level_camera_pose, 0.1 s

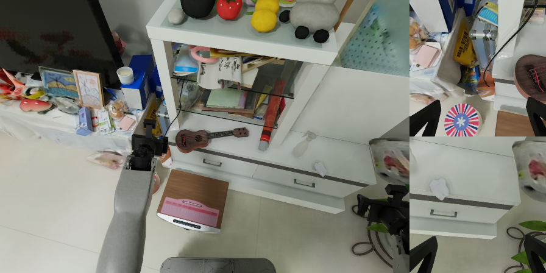R 600 721 194, 26 62 74, 97 -17 -19, 89. L -215 714 440, -7 61 79, 99 15 -3, 89. Base. Camera 1290, 0 85 53, 100 0 0
R650680299526562574597483481089 L446678360493561579599515497089 B500500500

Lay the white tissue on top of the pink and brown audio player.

R652680296527562574596483480089 B507507505
